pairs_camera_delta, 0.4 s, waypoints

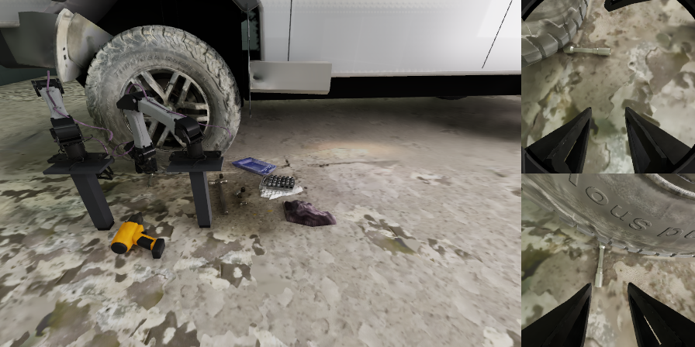R -619 -26 1336, -23 21 95, 95 -15 27, 46. L -802 10 1284, 51 55 66, 37 55 -74, 45. Camera 789, 0 -86 -51

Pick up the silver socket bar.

R: position x=-12 y=+30 z=+22 rotation rx=+1.0 ry=+1.1 rz=+0.1 grip=-1 | L: position x=-6 y=-11 z=-5 rotation rx=+1.2 ry=-1.7 rz=-11.8 grip=-1
